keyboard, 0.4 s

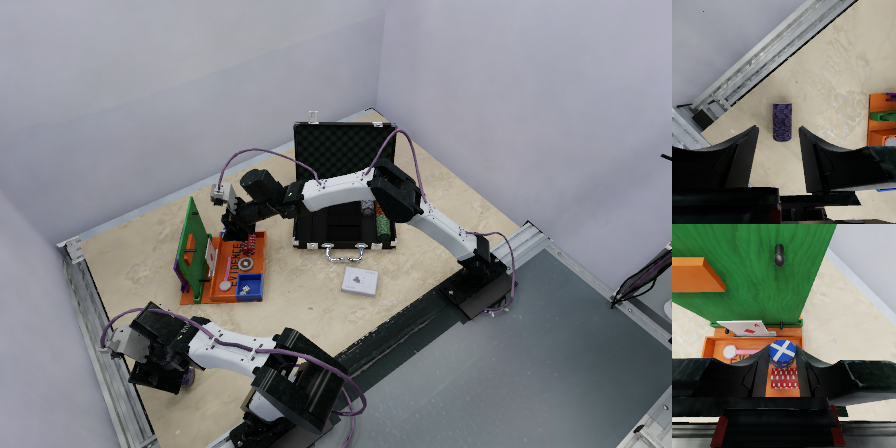R -288 890 673, -89 45 -3, -4 -1 100, 38. L -357 903 304, -62 79 3, 6 0 100, 61. Camera 980, 1 78 62, 100 -1 0

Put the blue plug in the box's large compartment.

R> a3 f20 w1 l1 x13 L> d1 f20 s1
